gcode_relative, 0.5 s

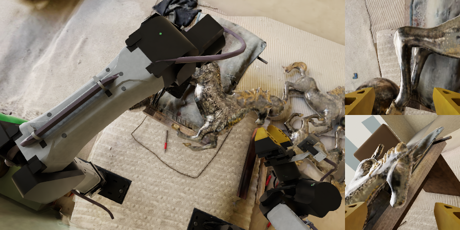R 328 -210 271, 77 64 -1, 48 -58 -65, 67. L 346 107 333, 31 26 -91, -9 -95 -31, 57. Camera 144 5 782, 24 10 -97, 37 -93 0

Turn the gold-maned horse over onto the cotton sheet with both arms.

T1 G91 G1 X18.5 Y17.6 Z1.4 A-0.1 B-0.1 C0.1 S65.6
T2 G91 G1 X8.6 Y4.0 Z-24.1 A-0.1 B0.0 C-0.1 S55.8
